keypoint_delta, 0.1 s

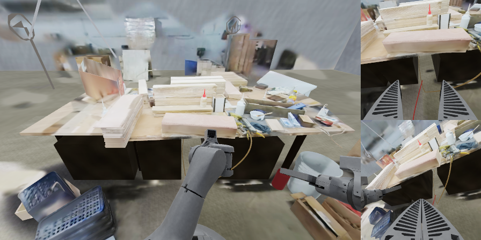R 397 455 381, -41 47 78, 85 51 13, 0. L 107 518 573, -3 61 79, 99 10 -4, 100. Base. Camera 659, 0 51 86, 100 0 0

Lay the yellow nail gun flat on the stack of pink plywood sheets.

L500500500495500500504501500 B506494500
